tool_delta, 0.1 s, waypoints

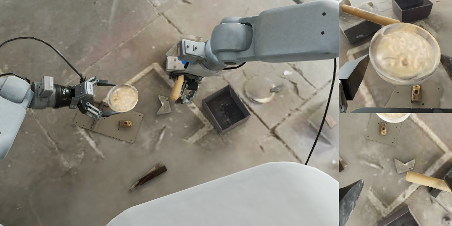R 17 966 371, -40 92 0, -1 0 100, 101. L -160 1028 356, 85 51 14, 16 1 -99, 88. Camera 1195, 0 96 29, 100 0 0

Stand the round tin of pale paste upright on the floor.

R490500492499501501501 L473516482510500493460
